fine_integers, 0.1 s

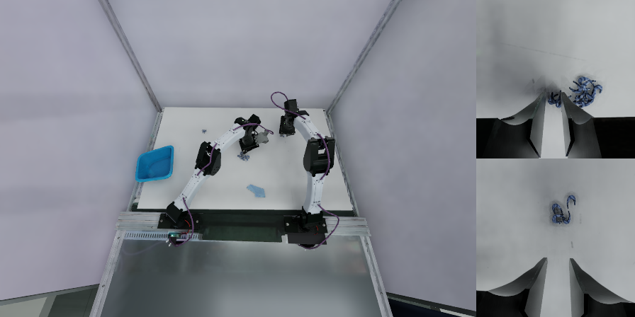R 504 -242 71, 46 -4 -89, -9 -100 0, 30. L 414 -11 18, 6 -22 -97, -97 -26 0, 23. Camera -161 13 952, 49 2 -87, 3 -100 0
50448,-24218,7059,30320,-1332,7334,2986,41355,-1130,1765,23689,-18147,2744,2299

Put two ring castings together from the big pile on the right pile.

50460,-24215,7075,30321,-1332,7322,2980,41152,-1129,1177,23745,-18172,2495,2260
